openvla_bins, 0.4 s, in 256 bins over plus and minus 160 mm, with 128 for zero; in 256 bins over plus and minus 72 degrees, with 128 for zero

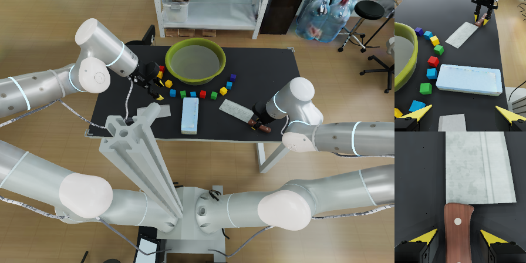R 312 -37 1087, -26 30 92, 55 -73 40, 43. L -167 -181 929, 54 35 77, 7 88 -46, 69. Camera 959, 1 -46 -89

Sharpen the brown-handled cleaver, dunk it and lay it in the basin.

129 127 129 128 128 128 0 128 128 128 128 128 128 209
